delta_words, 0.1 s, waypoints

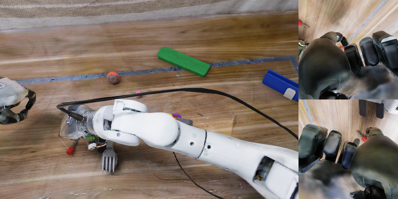R -183 808 425, 5 98 19, 87 5 -49, 24, tips -9 -142 244, -9 -173 244, 5 -144 145, 30 -140 147, 46 -147 132. L -322 739 482, 4 98 21, 17 -21 96, 0, tips -38 160 225, -40 168 225, -22 150 141, 1 149 140, 15 160 128. Camera 881, 0 82 57, 100 0 0

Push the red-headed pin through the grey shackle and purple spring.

R left 18 down 7 near 4 ccw 1 tipright 1 open 3t500499500i500500500l500500500 L tipaway 0t500500500i500500500
